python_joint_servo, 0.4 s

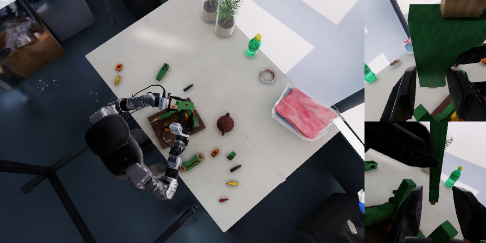R joints -12 -32 29 -17 4 -2 0, 325 -30 148, 79 60 12, 49 -74 47, 35. L joints -21 27 -18 -30 -11 29 -18, 328 6 185, 71 -71 0, -66 -66 -35, 34. Camera 107 -282 1257, 15 21 -97, 79 -61 -1
right.servo_j([-0.204, -0.566, 0.508, -0.290, 0.072, -0.038, -0.001])
right.gripper.move(0.035)
left.servo_j([-0.371, 0.468, -0.320, -0.519, -0.193, 0.499, -0.323])
left.gripper.move(0.034)

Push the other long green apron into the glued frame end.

right.servo_j([-0.204, -0.566, 0.508, -0.290, 0.072, -0.039, -0.001])
left.servo_j([-0.372, 0.460, -0.325, -0.521, -0.201, 0.491, -0.325])
left.gripper.move(0.000)
